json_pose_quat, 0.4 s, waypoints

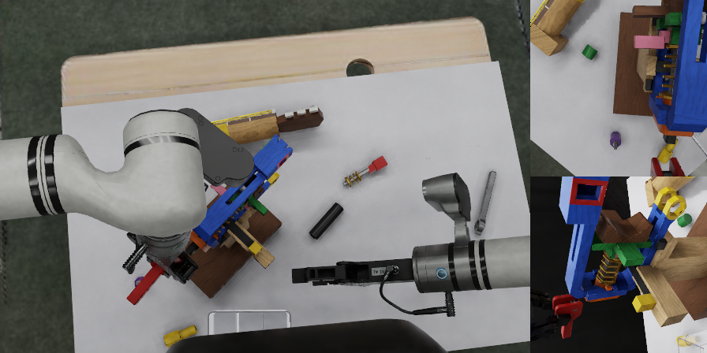R 159 -51 225, 5 89 -45, -9 -44 -89, 62. L 198 138 268, -16 19 -97, -72 -70 -2, 22. Camera 147 14 1018, 19 -2 -98, -11 -99 0
{"right": {"position": [0.159, -0.051, 0.225], "rotation": [0.526, -0.849, 0.049, 0.003], "gripper": 0.062}, "left": {"position": [0.198, 0.138, 0.268], "rotation": [0.056, -0.915, 0.384, 0.109], "gripper": 0.022}}

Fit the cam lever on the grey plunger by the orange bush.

{"right": {"rotation": [0.527, -0.849, 0.048, 0.003], "gripper": 0.063}, "left": {"position": [0.200, 0.126, 0.267], "rotation": [0.057, -0.904, 0.409, 0.115], "gripper": 0.000}}
